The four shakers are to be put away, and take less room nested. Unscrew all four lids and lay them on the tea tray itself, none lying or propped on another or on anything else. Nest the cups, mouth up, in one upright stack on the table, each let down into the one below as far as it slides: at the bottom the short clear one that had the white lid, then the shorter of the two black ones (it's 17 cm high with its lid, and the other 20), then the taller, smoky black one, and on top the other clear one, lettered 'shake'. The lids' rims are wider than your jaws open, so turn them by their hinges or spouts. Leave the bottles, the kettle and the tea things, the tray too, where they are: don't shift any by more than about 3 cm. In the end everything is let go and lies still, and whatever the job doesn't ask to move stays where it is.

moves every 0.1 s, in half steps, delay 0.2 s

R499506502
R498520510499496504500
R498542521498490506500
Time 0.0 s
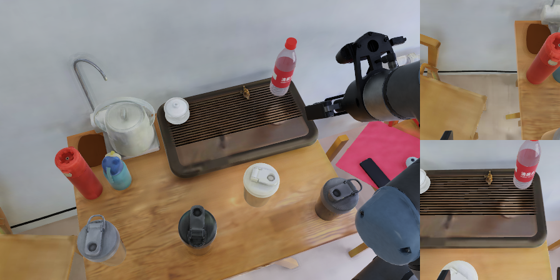C560 R557645351484586549596502529087 L386650294488588545595497531088

R501566535496484509500
R510592547499478514500
R523610556501472520500
R539622560508468523500
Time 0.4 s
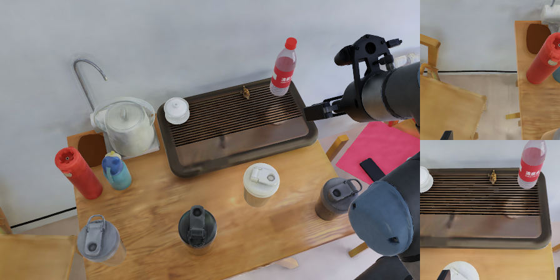C560 R557649354480586548595504532087 L386650294488588545595497531088

R559628558518464526500
R578626548526464527500
R595618533537464527500
R604606513544466524500
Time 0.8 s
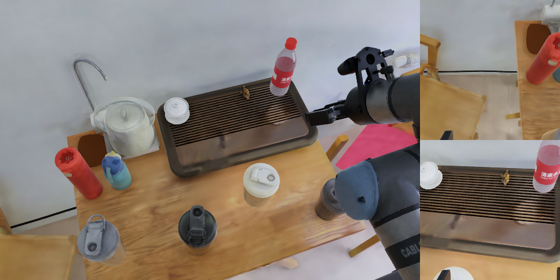C560 R561663361467582546589511544087 L386650294488588545595497531088

R608590493550468520500
R606574477552472514500
R596556465551478512500
R578542460545482507500
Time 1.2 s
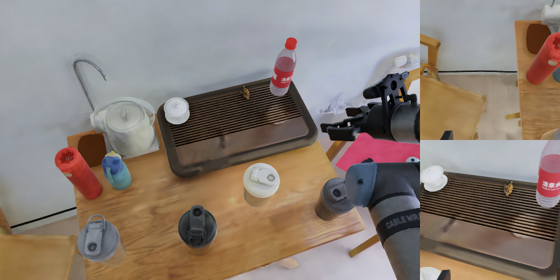C560 R572676363451570552580512559087 L386650294488588545595497531088

R557528464535488505500
R537518476523492502500
R521510485514496501500
R512506492506498500500
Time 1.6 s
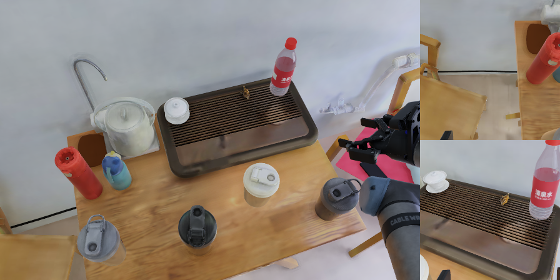C560 R582682359444557560575503566087 L386650294488588545595497531088

R506502496
hold
hold
hold
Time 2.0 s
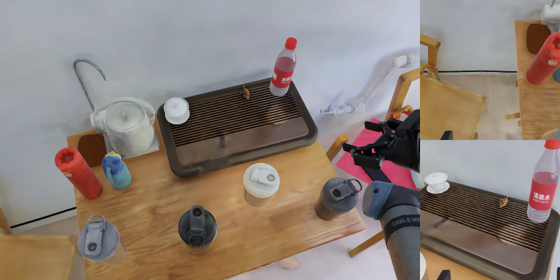C560 R584683358443554562574500568087 L386650294488588545595497531088

hold
L501500503500502500500
L508500514497510501500
L516500530495522502500
L527502551492536503500
L539504576487550506500
L556508599484566509500
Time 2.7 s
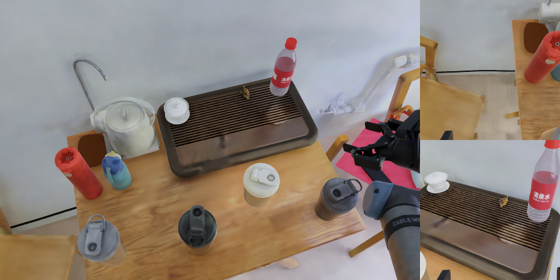C560 R584683358443554562574500568087 L387651296489589545596498528088

L577514622481580510500
L601524643480592513500
L628534662479604515500
L659546674478612517500
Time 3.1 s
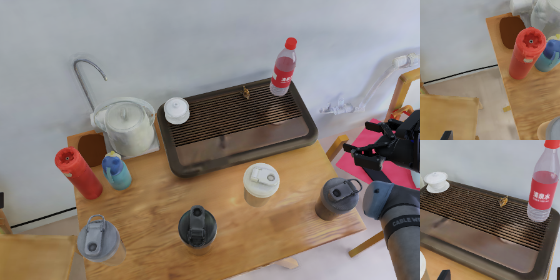C560 R584683358443555562574500567087 L393652306498591541600501503088

L695560682477620519500
L660550640483594515500
L688562639485598518500
L720576634485604518500
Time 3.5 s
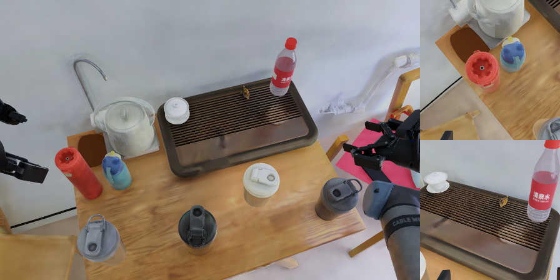C560 R584683358443555562574500567087 L413657329509595529588506453088

L683564604488582515500
L722580602487592516500
L758594593486598518500
L711578570490580515500
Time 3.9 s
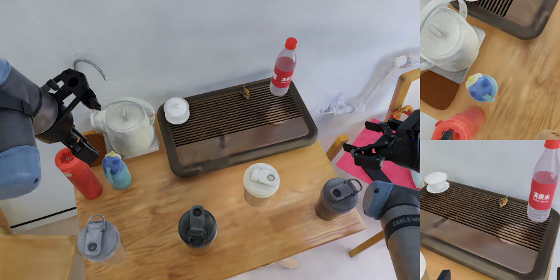C560 R584683358443554562574500567087 L433664342512597520567507426088

L749592561489588517500
L685568538493564512500
L723584529492574514500
L752600515492582514500
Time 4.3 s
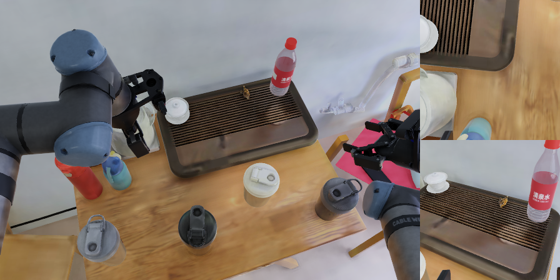C560 R584683358443554562574500567087 L461674351511599511536507407088

L707582508495568513500
L731594492495574513500
L735598476494574515500
L685578478496558511500
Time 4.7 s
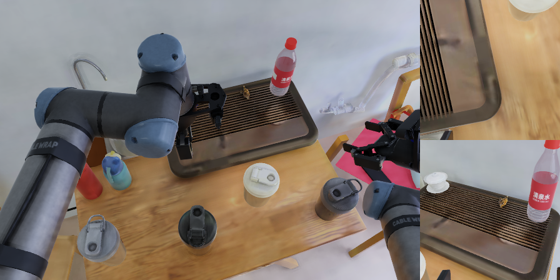C560 R584683358443554562574500567087 L487685354508600505505505400088

L687582466496558511500
L674578461496552511500
L658572459496548509500
L625558465497538507500
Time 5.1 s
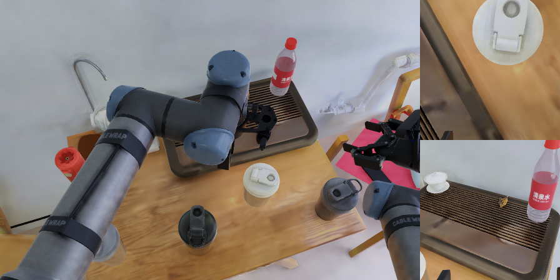C560 R584683358443554562574500568087 L512695351504600501478502402088

L585540475499526504500
L551524486499514502500
L526512493499508502500
L513506499
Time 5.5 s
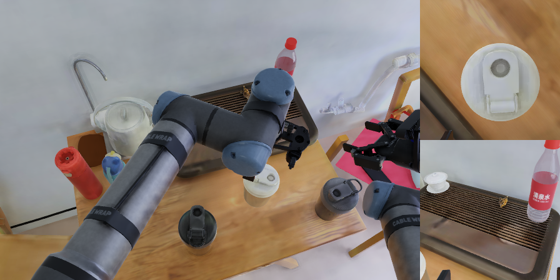C560 R584683358443554562574500568087 L527702347501600500462500407088

L506502500
hold
hold
hold
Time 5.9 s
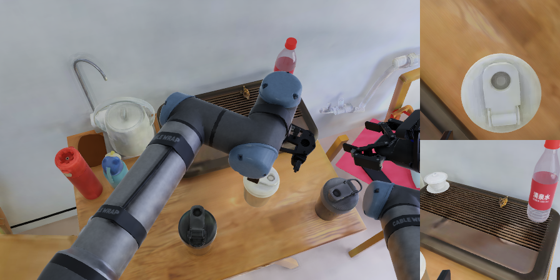C560 R584683358443554562574500568087 L530703346500600499460499408088

hold
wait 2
L503510499500496500471
L505520498500494500471
L509530495500490500471
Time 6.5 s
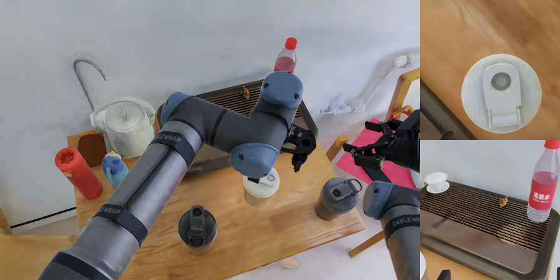C560 R584683358443554562574500568087 L530703346500600499460499408088

L511538494500490500490
L512542492500488500485
L512544492500488500500
L512546492500490500500
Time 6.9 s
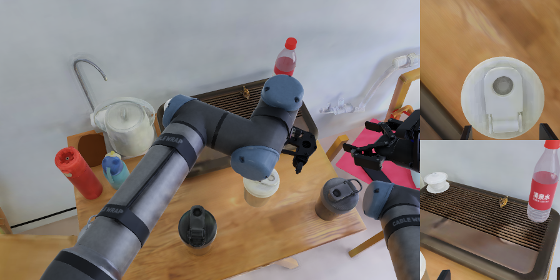C560 R584683358443554562574500568087 L531706346500600499463499407059

L511546494500492500500
L511546494
L510546495
L508538497
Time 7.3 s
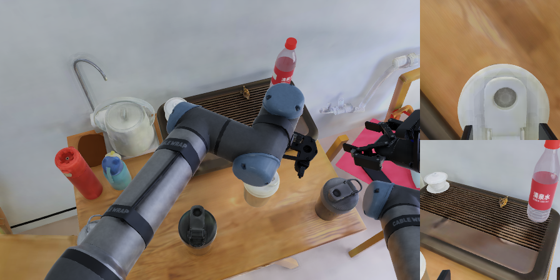C560 R584683358443554562574500568087 L532711345500600500467500406058

L505530498
L503520497500500500460
L501512498500500500460
L501506498500500500460
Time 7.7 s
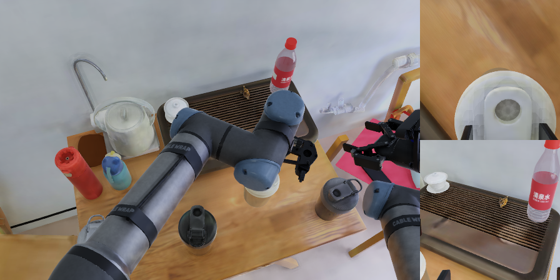C560 R584683358443554562574500568087 L533716345500600500468500405058

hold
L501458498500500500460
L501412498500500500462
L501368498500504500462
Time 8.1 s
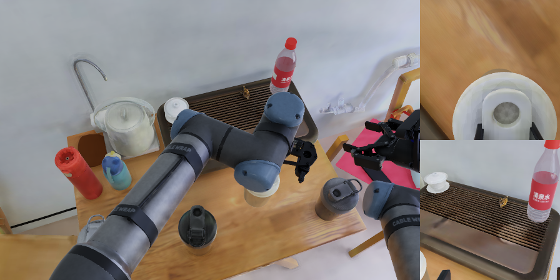C560 R584683358443554562574500568087 L533716345500600500468500405038

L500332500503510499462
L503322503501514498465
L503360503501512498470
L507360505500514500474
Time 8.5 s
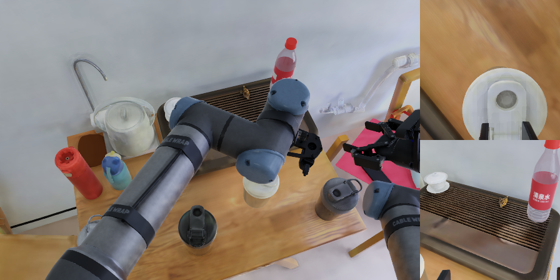C560 R584683358443554562574500568087 L534704345500600499466499406029

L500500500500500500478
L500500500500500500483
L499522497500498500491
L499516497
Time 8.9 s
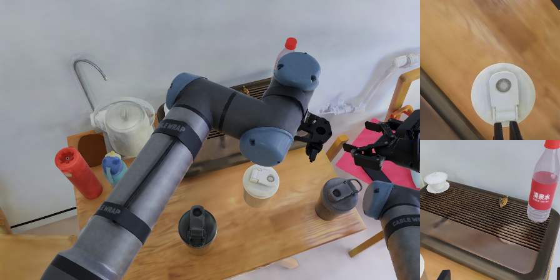C560 R584683358443554562574500568087 L534691345500600499462499408005

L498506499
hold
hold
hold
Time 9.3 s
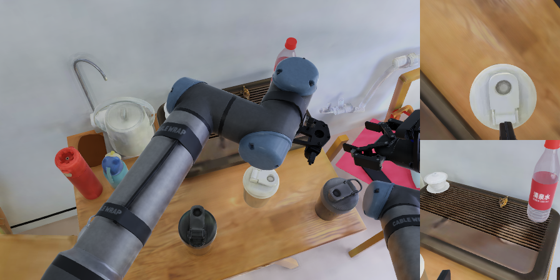C560 R584683358443554562574500568087 L534693345500600499463499407001

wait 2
L488520502500496500500
L468558505500490500500
L457578505502486501500
L462568504502488501500
L473548502502492501500
L485526500
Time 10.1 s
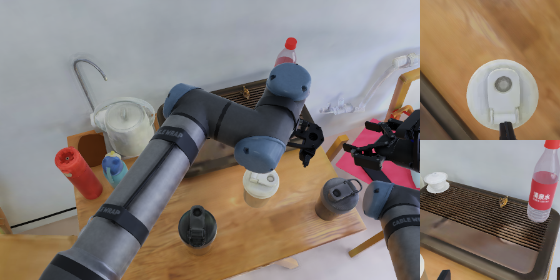C560 R584683358443554562574500568087 L531699346500600499466499406001

L492512499
L496504500
hold
hold
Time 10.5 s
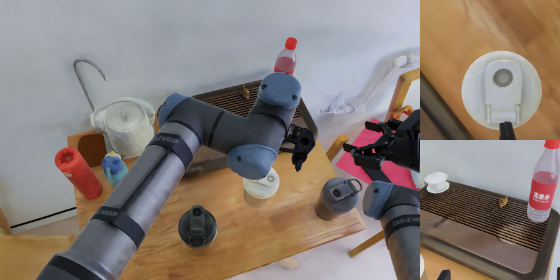C560 R584683358443554562574500568087 L529703346499600500468500405001

hold
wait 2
L501504498500500500540
L501508498500500500540
L501512498500500500540
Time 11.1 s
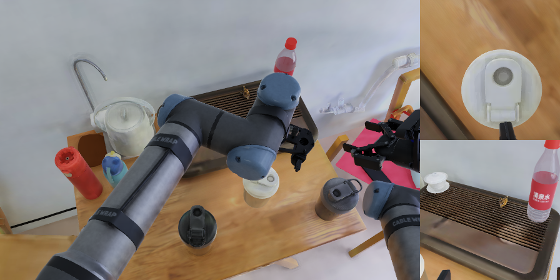C560 R584683358443554562574500568087 L528703346499600500468500405001

L502514501500500500540
L505520498500500500540
L510526497498500499529
L515534495498500499518
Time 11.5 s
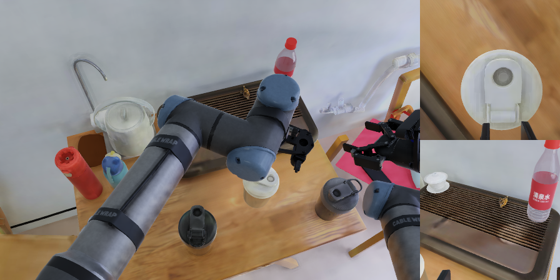C560 R584683358443554562574500568087 L528704346499600500468500405035

L517538494498500499518
L520540493498500499505
L520542493
L520542493
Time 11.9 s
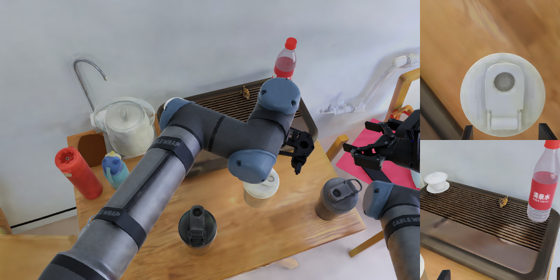C560 R584683358443554562574500568087 L529707346500600500468500405058

L517544494
L516544493
L516544493
L511538494500502500492
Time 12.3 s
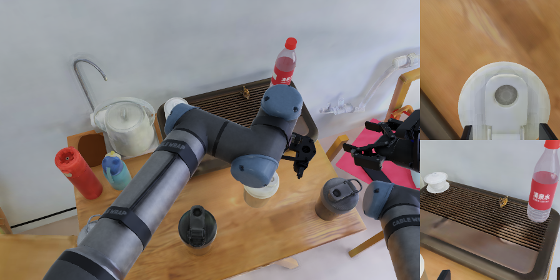C560 R584683358443554562574500568087 L531711345500600500468500405058

L509530495500502500492
L506522496500500500460
L503516497500500500460
L503512499500500500460
